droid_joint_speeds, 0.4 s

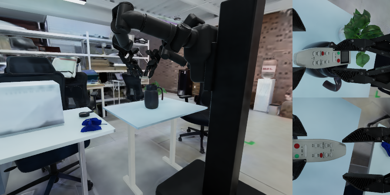R joints -65 -17 56 -97 -1 54 83, 453 102 274, -15 56 -81, 97 26 0, 39. L joints 45 111 40 -115 68 24 -38, 446 191 285, 18 -65 -74, -96 -27 0, 62. Camera -569 879 354, 78 -59 -20, -60 -80 0

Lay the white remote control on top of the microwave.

[-0.09, 0.05, 0.07, 0.13, -0.15, -0.05, -0.11, 0.78, 0.05, 0.06, 0.02, 0.01, 0.05, -0.02, 0.06, 0.43]
